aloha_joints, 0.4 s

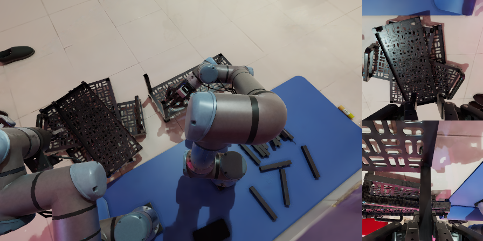R joints 54 -85 123 -82 -46 -144, 415 -132 165, -1 87 -50, -100 -1 0, 21. L joints 71 -126 112 -102 -80 -15, 377 290 421, 45 2 -89, 1 100 3, 36. Camera -2 24 1003, 34 -20 -92, -51 -86 0
[1.241, -2.191, 1.962, -1.780, -1.403, -0.258, 0.41, 0.950, -1.487, 2.138, -1.436, -0.802, -2.518, 0.25]

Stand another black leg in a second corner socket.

[1.241, -2.191, 1.962, -1.780, -1.403, -0.258, 0.42, 0.951, -1.469, 2.135, -1.448, -0.805, -2.512, 0.00]
